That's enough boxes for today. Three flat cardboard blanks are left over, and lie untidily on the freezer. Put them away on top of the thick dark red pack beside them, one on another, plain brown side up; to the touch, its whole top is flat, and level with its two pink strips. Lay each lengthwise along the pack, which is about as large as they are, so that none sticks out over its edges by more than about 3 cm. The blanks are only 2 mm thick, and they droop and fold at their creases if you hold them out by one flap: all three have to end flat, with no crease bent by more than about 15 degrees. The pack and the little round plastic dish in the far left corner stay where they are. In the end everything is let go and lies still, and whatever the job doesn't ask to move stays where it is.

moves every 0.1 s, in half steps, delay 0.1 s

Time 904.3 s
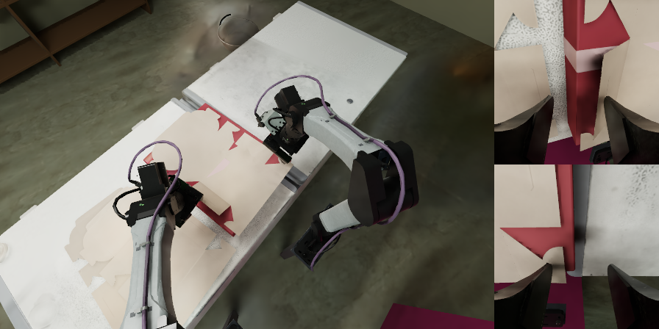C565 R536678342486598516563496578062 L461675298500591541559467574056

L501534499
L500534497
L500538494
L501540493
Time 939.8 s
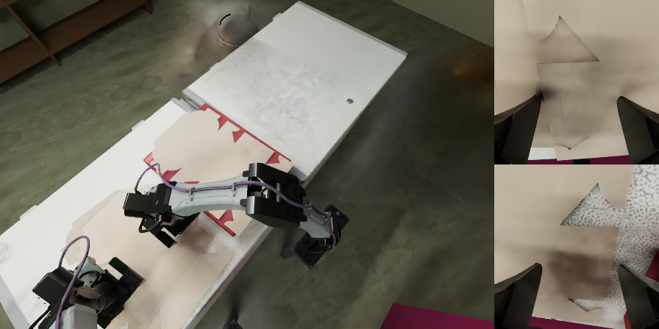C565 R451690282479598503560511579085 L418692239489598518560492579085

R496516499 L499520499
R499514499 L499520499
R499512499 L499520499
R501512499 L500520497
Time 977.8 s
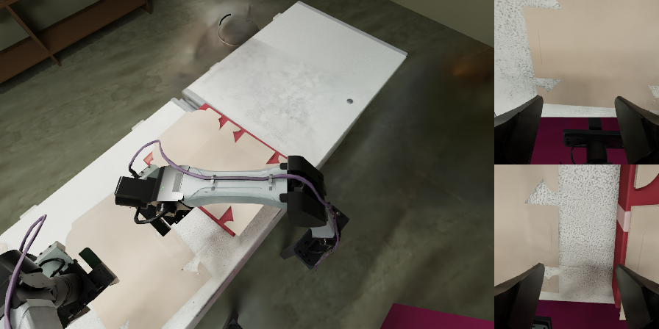C565 R450667285471594517568508573083 L409665238487599511568501573080

R455512443506514500500 L450538495517514491506
R458522445506514500500 L453548501517514491506
R460526449506512500500 L458554507517514494500
R470546464506512500500 L467568518515512495500
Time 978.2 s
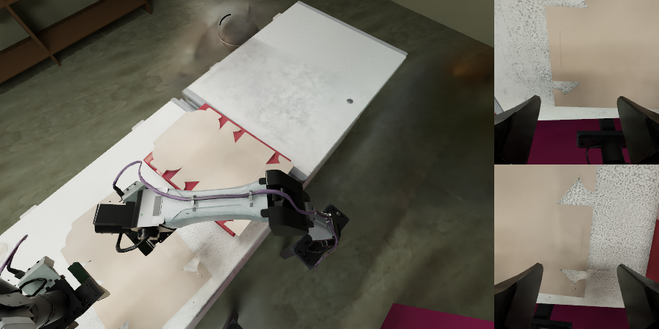C565 R442670275470594517570509571083 L403670231491599511570498571085

R482556481508510500500 L476578527515510495500
R488560495508510500500 L489584530515508495500
R489556498509508502500 L490574532515506495500
R487552502509506502500 L489562530514504497500
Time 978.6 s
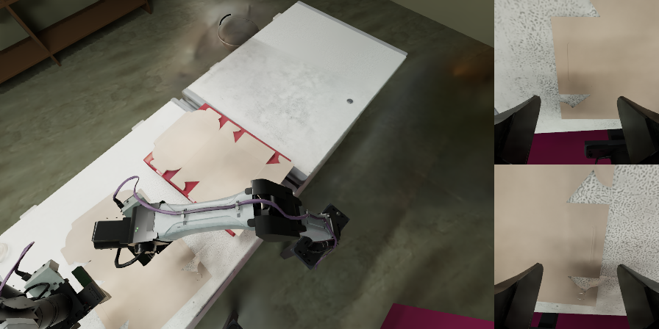C565 R441679272472594518571508570083 L402679230492599512572498569085

R489544500507504504500 L486554533515504498500
R487538499507504504500 L490552532514504497500
R489534500507504504500 L496552529514504494500
R492528500507504501500 L496546529514504494500
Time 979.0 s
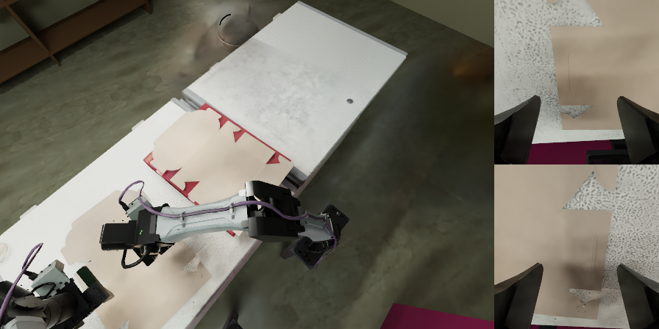C565 R441684272472594518572508569083 L401683231490599513572498569085

R492526500507504501500 L497544527514502494500
R494526500507504501500 L498544528514502494500
R497528500507504501500 L500546527512502492500
R499530501508504500500 L500548527512502492500
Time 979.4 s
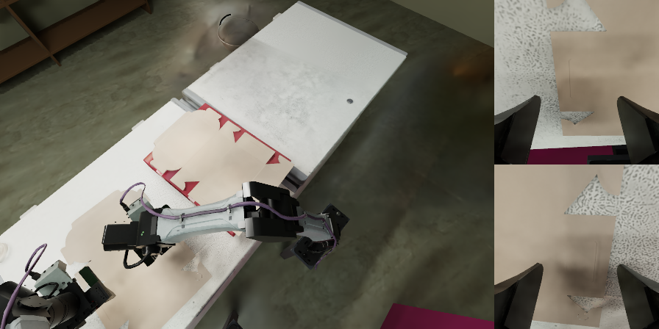C565 R440687272471594518572509569083 L400685231489599513573499569085

R497522500508504500500 L500542527512502492500
R496516502507504501500 L501536528512502492500
R497512500508504500500 L501530528512502492500
R500510500507504498500 L503530527512502492500
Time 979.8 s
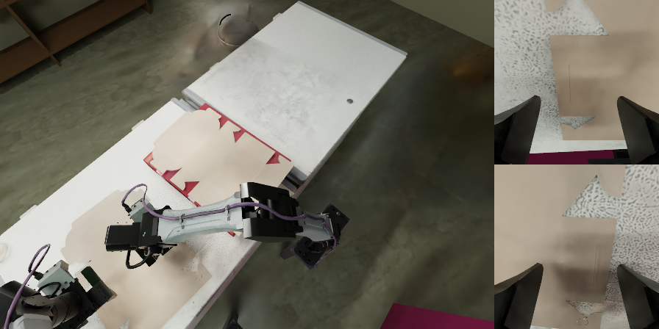C565 R440688272471594518572509569083 L400687231489599513573499569085

R499508501507504498500 L503530527512502492500
R499508501507504498500 L504530525512502492500
R499506501506504500500 L504526522511502491500
R497500500 L505514518508502494500
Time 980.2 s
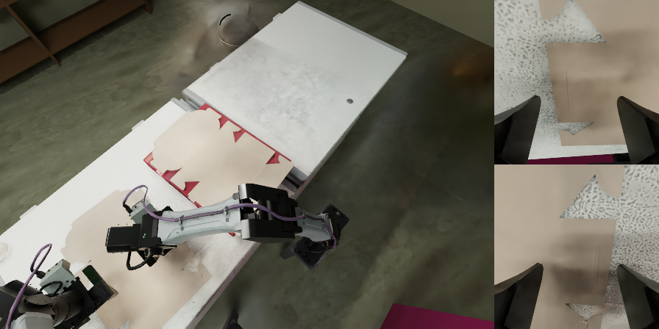C565 R440690272472594520572507569083 L400690233492598516573495568085

R497496500 L502504513507502498500
R497496503 L499496507
R497496500 L499496504
R497496500
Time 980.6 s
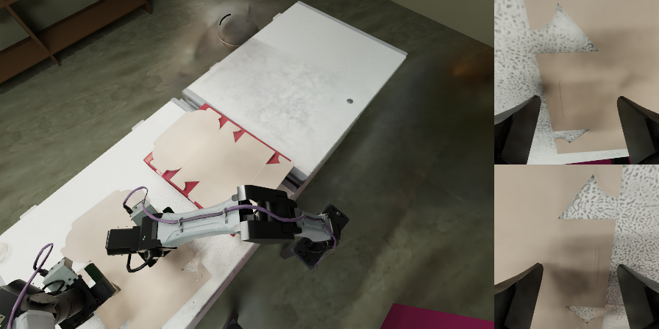C565 R440690272472594522573506568083 L400691234493598519573492568085

R497496500
R497496500
R497496500
hold
hold
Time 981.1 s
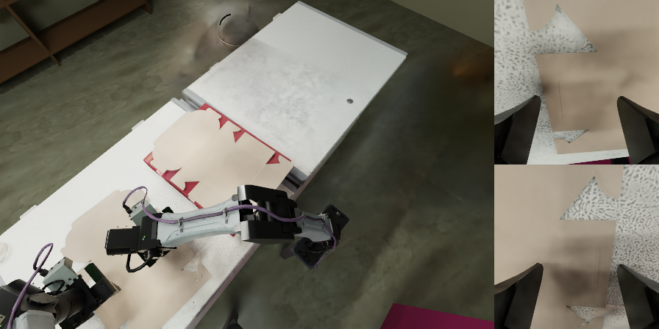C565 R440690272471593522573507568083 L400691234493598519573492568085

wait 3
R503506497 L496502499
R503512494 L496508499
R504518493 L494512500
R503518494 L496512499
R503522494 L499516499
R505526494 L500522497
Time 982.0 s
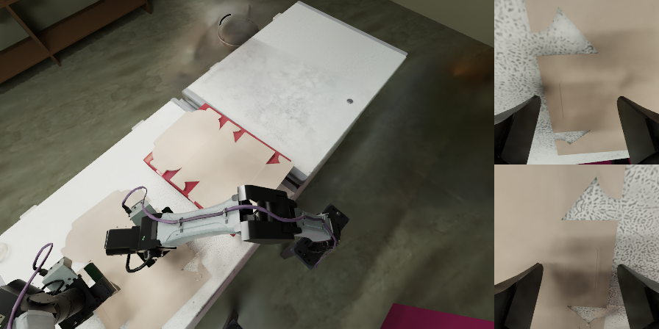C565 R439690272471593522573507568083 L400691235492598520573492568085

R505526494 L503522497
R507524495 L503520497
R507522495 L503518497
R508520497 L501516496
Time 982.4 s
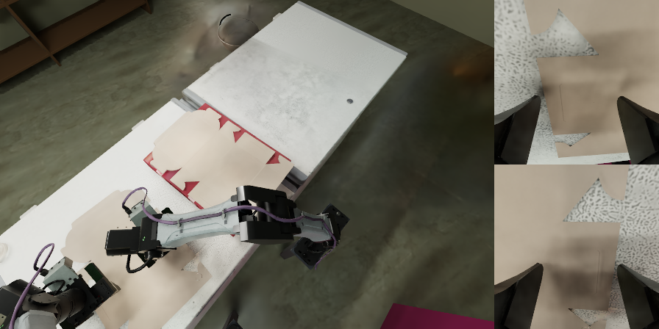C565 R439690272470593521573507568083 L400691235492598520573492568085

R508520497 L503516497
R508520497 L503514497
R508516497 L503510497
R503508497 L501508499
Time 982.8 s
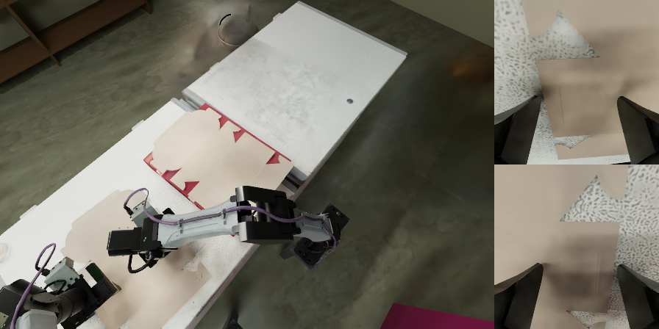C565 R440692272471593522573507568083 L400693235492598520573492567085

R503508497 L501506499
R503508497 L501508499
R503508497 L501508499
R503508497 L501506499
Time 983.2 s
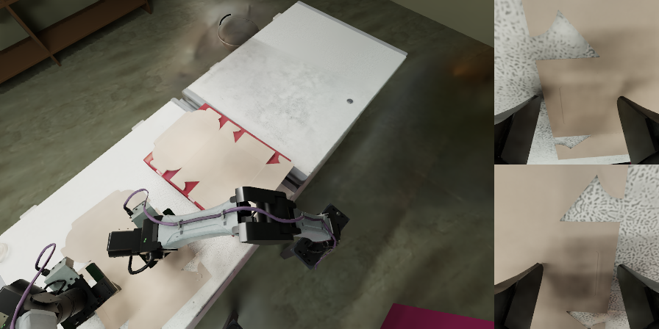C565 R440692272471593523573506568083 L400693235492598520573492567085

R503508497 L501506499
R503508497 L500506497
R503508497 L501506499
R503508497 L501506499
R503508497 L501506499
R501506496 L503506500
R498504493 L504504501
R497504492 L506504503
R497504492 L507506501
R495504490 L507506501499498499494
R495504490 L507506501499498499494
R494504489499498499494 L509506502499498499494
R492504488499498499494 L512504505
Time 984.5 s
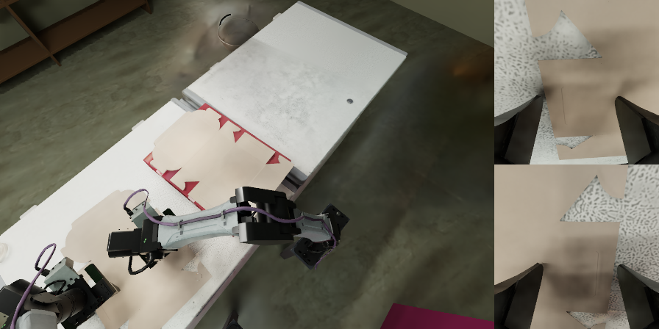C565 R440692272471593523573506568082 L399693234491598519573493568080

R492504488497498500494 L513504507
R492504488 L516504509
R491504486 L516504509501500496494
R491504486 L517504511501500496494
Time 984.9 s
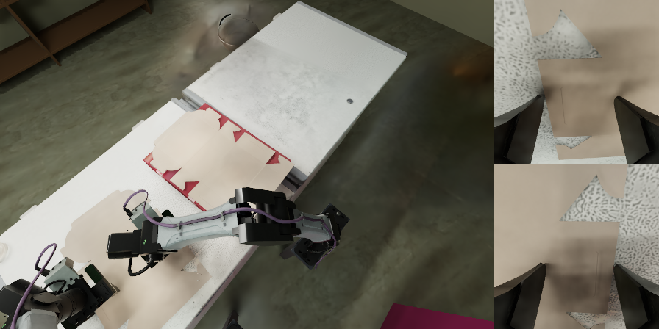C565 R440692272471593523573506568076 L399693234491598518573494568076

R489504485496498499495 L519504512501500496494
R489504485496498499495 L520504513
R489504485 L522504512503500494500
R489504485 L523502513503500494500
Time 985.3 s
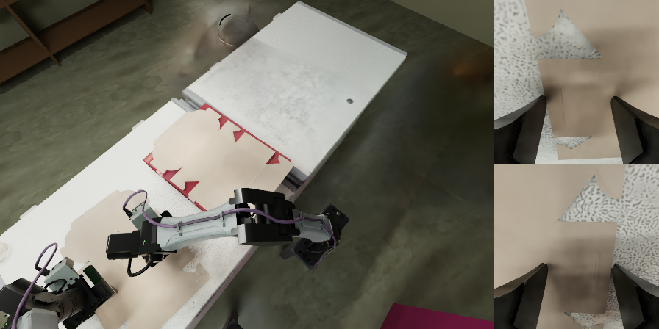C565 R439692272472593524573505568072 L399693234490598517574496568071

R489502485 L523502513504500493500
R489502485 L523502513504500493500
R489502485 L523502513504500493500
R489502485 L522502515504500493500
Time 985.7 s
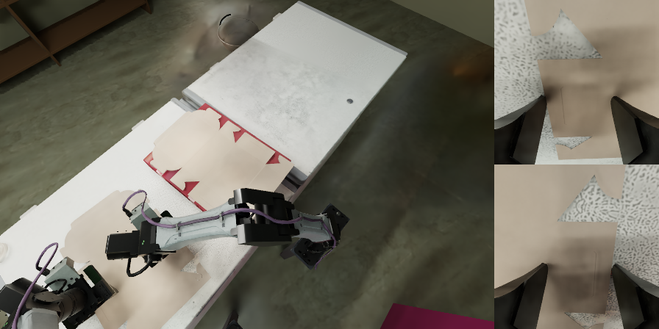C565 R439692272473593524573504568072 L399693234490598517574496568071

R490502488 L522502515504498493500
R490502488 L520502513504498493500
R490502488 L520502513504498493500
R490502488 L519502515505498494500
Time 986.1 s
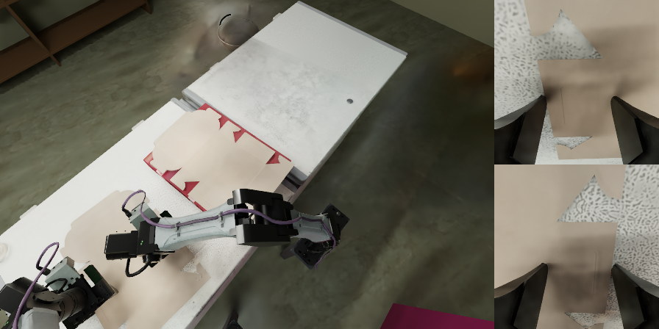C565 R439692272473593524573503568072 L399693234489598516574497568071

R490502488 L519502515505498494500
R490502488 L519502515505498494500
R490502488 L519502515507498493500
R490502488 L519502515507498493500
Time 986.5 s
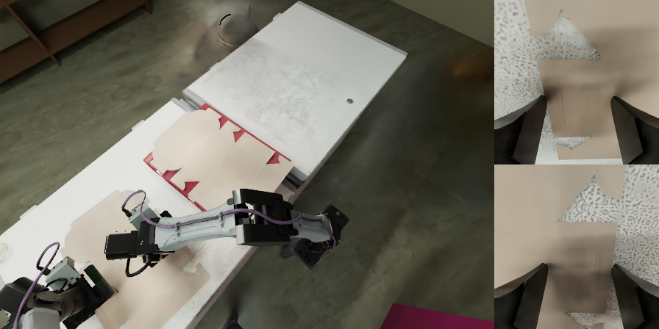C565 R439692272473593524573503568072 L399693234489598516574497568071

R490502488 L519502515507498493500
R490502488 L519502515507498493500
R490502488 L519502515507498493500
R493504490505500494500 L513504509496500502500
R494506495515500484500 L504504504486500512500
R494500495522500476500 L506500505478498521500
R495498493527498473500 L507498504473498527500
R497502494521500484500 L507502501480498519500
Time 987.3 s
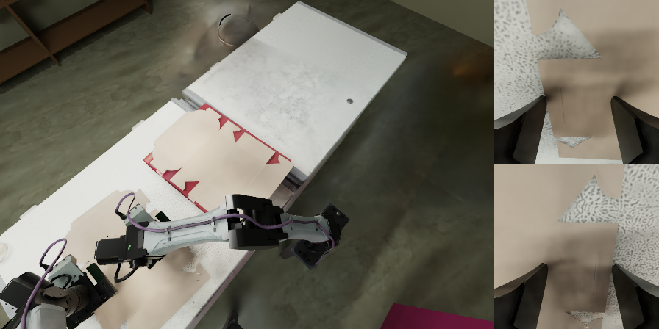C565 R439691271486593533572486568072 L399692234478597507574512566071

R501506499512500492500 L504504498488498510500
R504508501503500503514 L500508494496496499515
R507508504497502506514 L497506492503496494515
R513508507496502507510 L495506490505496491511
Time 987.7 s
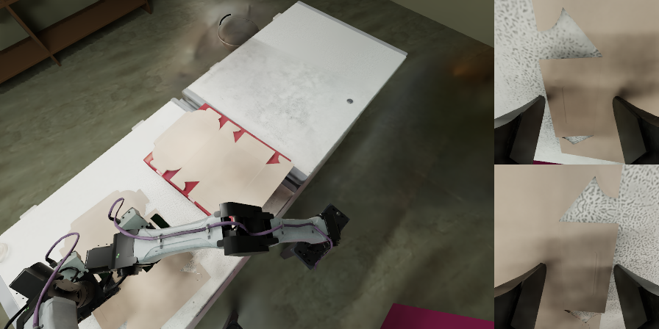C565 R439690271486592536572485568084 L398691234475597504573516566084

R513514507485500513500 L498514493513498480500
R512518508477500519500 L497518494520500472500
R510516507481500515500 L496516496517500475500
R509512502486498506500 L498512496509502484500
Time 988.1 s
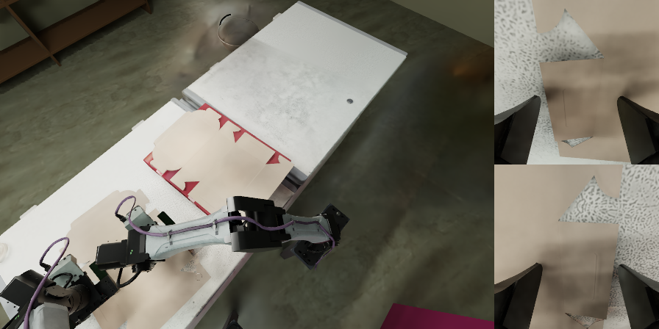C565 R439692271476593529574498568085 L398693234484598513573502569086

R509508502493496499500 L500506497501502493500
R514506508 L494504495
R520506510500498494500 L494506495
R522504512501498493500 L494504495
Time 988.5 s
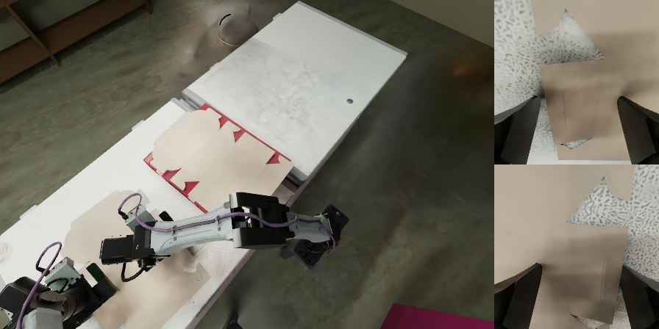C565 R438692270473593526573502568085 L398693234486598515573500569086

R523504510501496493500 L494504495
R522504509500496492500 L494504495
R522504509502496491500 L494504495
R523504510502498491500 L494504495
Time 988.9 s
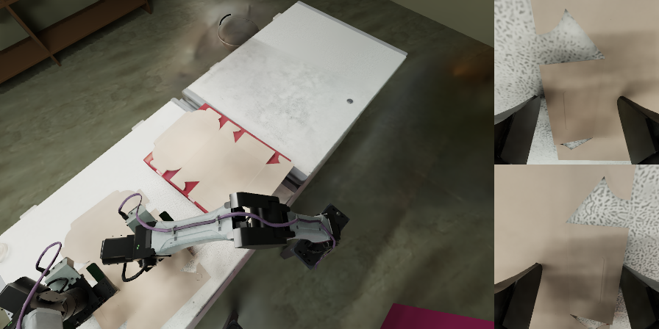C565 R438692270473593526573502568085 L398693234486598515573500569086

R523504510502498491500 L494504495
R523504510501498490500 L494506495
R523504510501498490500 L494504495
R522504509501498490500 L500502500500502494495
R522504509502498491500 L507500504501502493495
R522504509502498491500 L512498508501502493491
R519504509501498493500 L515498511500502494494
R519504509501498493500 L510494507500502494491
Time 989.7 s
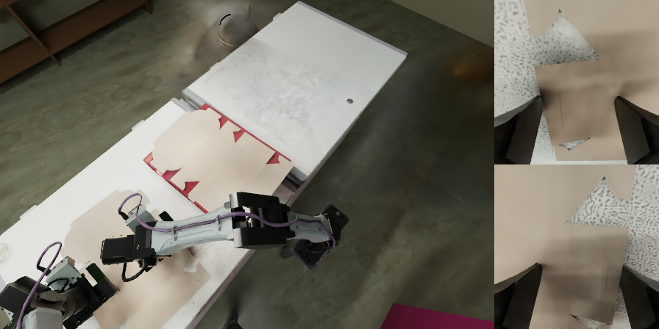C565 R438692270473593526573502568085 L399693235487598517573498568076

R519504509501498493500 L507490501501500496494
R519504509501498493500 L507484501505500494486
R517504508501498493500 L507478501511500491489
R516504506501500493500 L507466501521500489482
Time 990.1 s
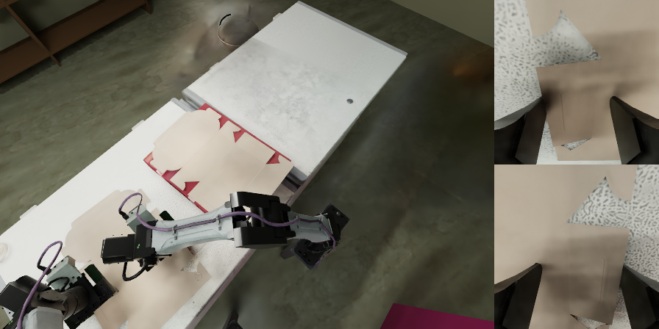C565 R438692271473593526573502569085 L399693234487598517573498568063

R516504506501500493500 L507456504528500487487
R516504506501500493500 L512442508536500484480
R514502505 L516428515543500483487
R514502505 L521418522550498484482
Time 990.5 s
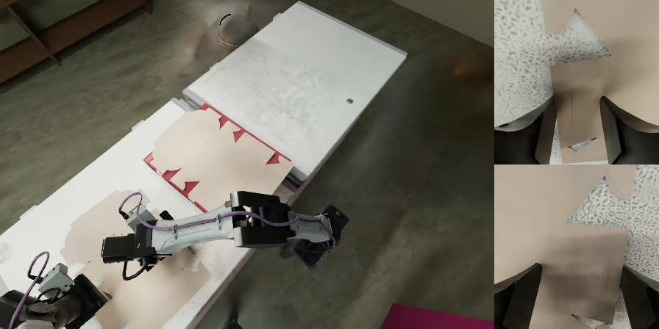C565 R438692271473593525572502569085 L397691232491596527571487569040

R514504505 L528414529554498482488
R514504505 L533414533553498484485
R514504505 L536422535552498482491
R514504505 L527436527539500487490
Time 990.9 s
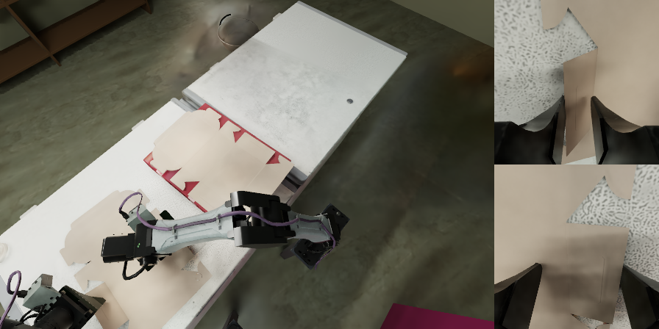C565 R438692271473593525572502569085 L400685234496588547568468566022

R514504505 L515448516525500493494
R514502505 L496468502515500498510
R514502505 L480484487510500501513
R506496497500500497484 L483500489509500502507
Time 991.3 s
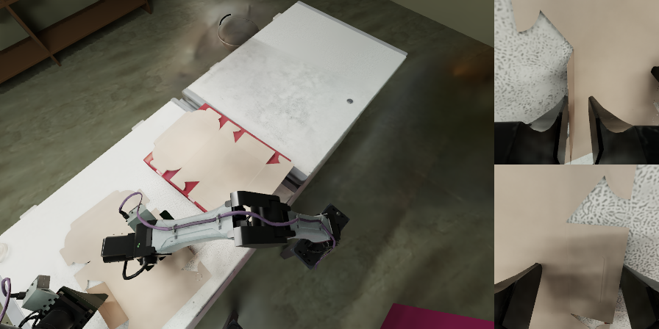C565 R438692271473593525572502569085 L402683236500584555566459563029

R497490489496500502484 L487516496
R497484489493500505480 L492516503504502504488
R497478494493500507490 L493514505503502506488
R499466499488502513483 L487502502503500506476
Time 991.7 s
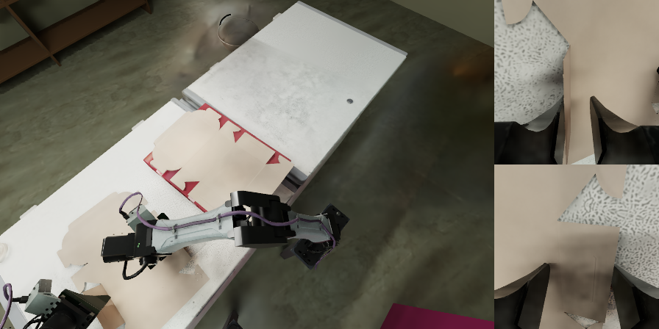C565 R439692270474594524572503569063 L402687235500583555565458563018

R499456499485500519487 L486496501503500506482
R493442493478500526480 L490492502503500503493
R483430489475498534486 L497492503
R474418484471498538481 L496492502
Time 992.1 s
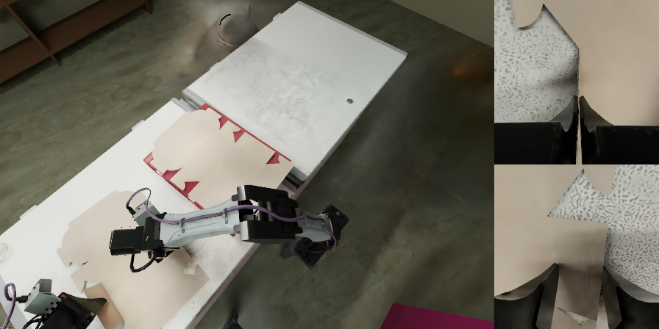C565 R442692272471594517573510567039 L400687235499583555567460562002

R464410480469498545489 L496492502
R452406478470500548486 L496492502
R445404474471500549492 L496492502
R441408478478500545490 L496492502
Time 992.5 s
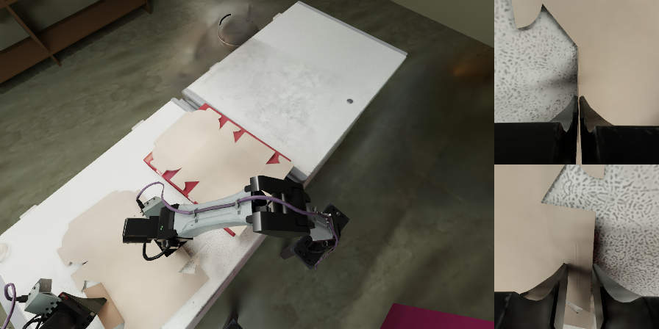C565 R444690271465593506572523565022 L400687235499583556567460562001

R443412480483500542493 L497494503
R452424494487502537509 L497494503
R463438502490502534512 L500496503
R471444508492502533508 L500496503
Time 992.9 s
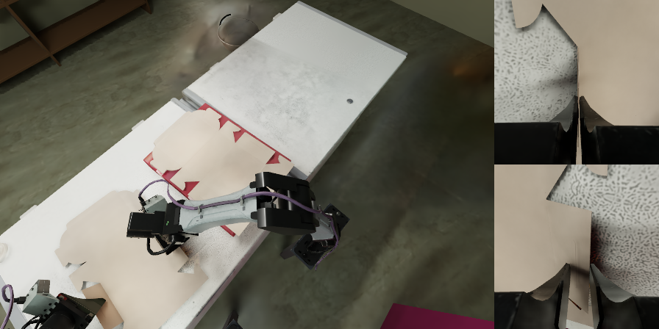C565 R444690270460592501570530564029 L400687235499582557566458562001

R469438510496504531500
R458434510497504530500 L496498499
R456440506500504527500 L494500497
R456446503501504525500 L497502497
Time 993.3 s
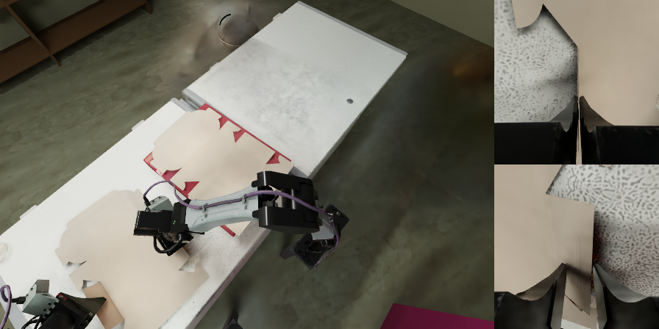C565 R444691270457590499569534564030 L401686236499582557566457562001

R458454502500504524500 L497502497
R460458502501504523500 L497502497
R462462500501504520487 L497502497
R462464500501504520487 L497502497
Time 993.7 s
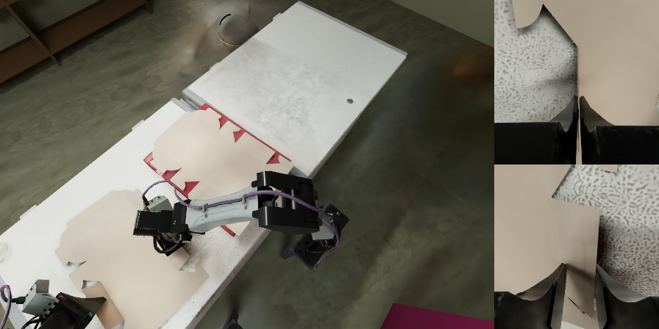C565 R443691270456590499569535564025 L400686235499582557566458562002

R462462500501504520475
R465464503501504517477
R471472506503506514483
R491494519510506504500
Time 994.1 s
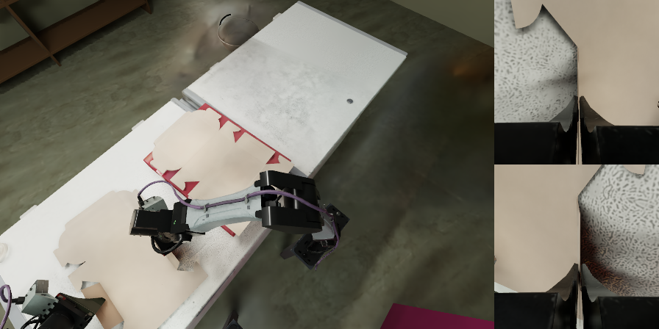C565 R439686267448585494565544563002 L400686235498583556566458563002

R498498520510506501500
R498498520510506501500
R498498520508506500500
R497498519508506500499
R497498519508506500499
R497498519508506500499
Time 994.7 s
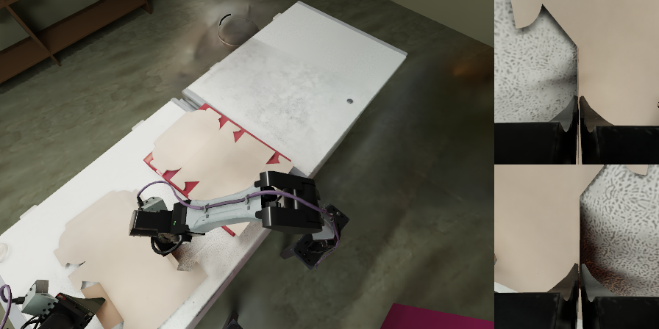C565 R438686267448585495565543563002 L400686235498583556566458563002

R497498519508506500499
R498498517507506501499
R496498516504506501499
R498498514504504501499
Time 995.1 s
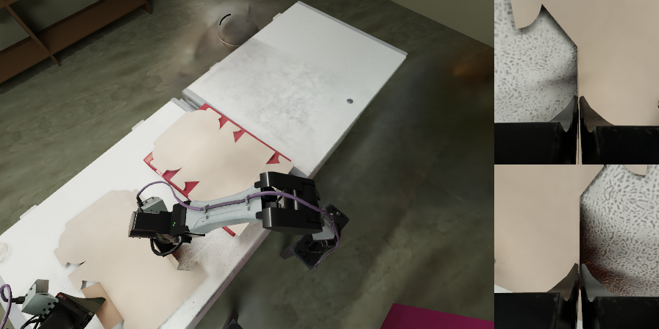C565 R438686267448585496565542563002 L400686236498582557566458563002

R498498514
R498498514
R498498514
R498498514
R498498514
R498498514
R498498514
R498498514
R498498514
R499488513 L501490499
R498478511 L501480499
R499454507 L501456499
R496430502 L500434497
R493396502 L496404496
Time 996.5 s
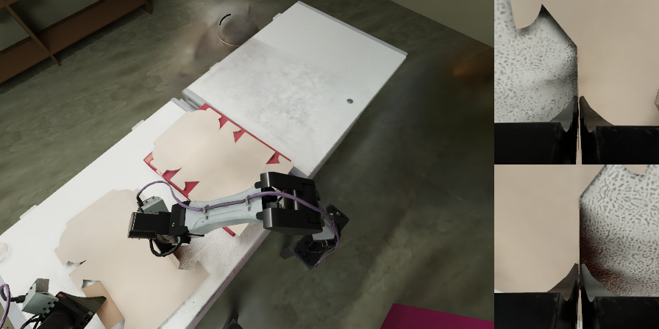C565 R440685268451587499567538564002 L401684237501581558566456561001

R491368498498502509499 L494382492496500504500
R494356495495500509499 L498374490496498504500
R501352496495500509499 L505376488494498503500
R508388494493500507499 L512414487
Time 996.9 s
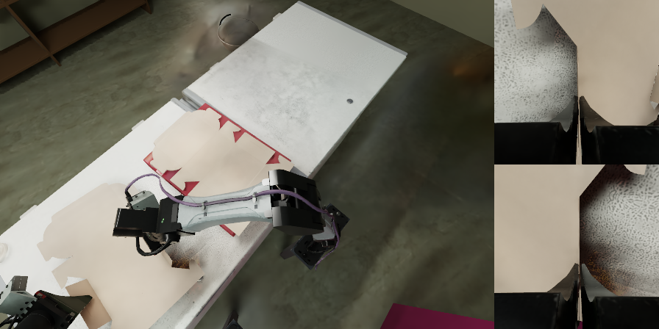C565 R437671269451587502567537564002 L398668238500581559567457560001

R511420494493500507499 L514450485
R511446494492500506499 L514476485
R504452493493500507499 L508482486494498500500
R498450493493500510499 L502482486494498503500
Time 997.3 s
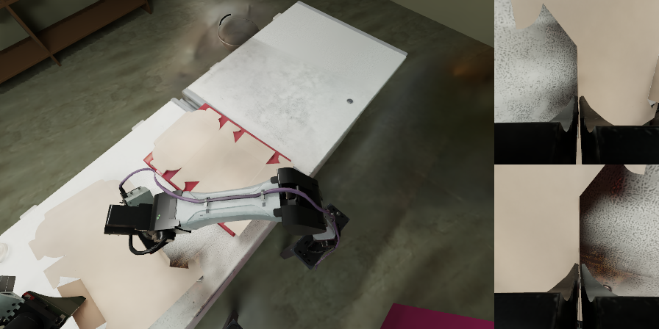C565 R438668269453588502568536564002 L400663238502581559566455560001

R495448493492500512499 L499482486495498506500
R494450495493500513499 L497484486495498506500
R491456495493500513499 L495486487496498507500
R488466495493500510499 L493494490495498506500
